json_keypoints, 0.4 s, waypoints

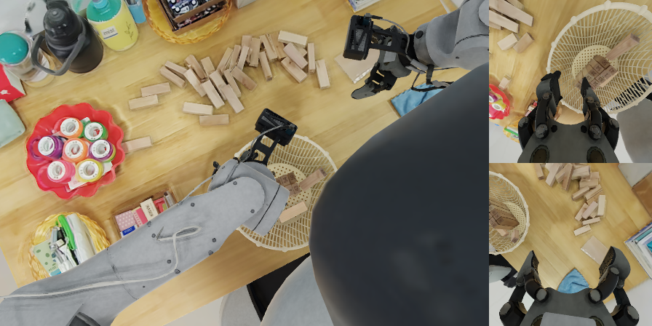R 359 -281 172, 39 41 -82, 72 -69 0, 119. L 291 -14 115, 22 -24 -95, -87 -48 -8, 36. Camera 185 83 946, 16 -10 -98, -52 -85 0
{"right": {"points": [311.9, -329.7, 270.6, 309.0, -232.7, 171.5, 409.5, -328.9, 172.1]}, "left": {"points": [264.8, 14.9, 228.7, 267.0, -27.0, 112.9, 315.5, -0.3, 117.5]}}

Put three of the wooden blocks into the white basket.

{"right": {"points": [311.7, -329.4, 270.6, 308.3, -232.0, 171.4, 409.8, -329.2, 172.1]}, "left": {"points": [336.0, 20.4, 223.0, 340.1, -36.5, 108.8, 397.5, 29.5, 111.5]}}
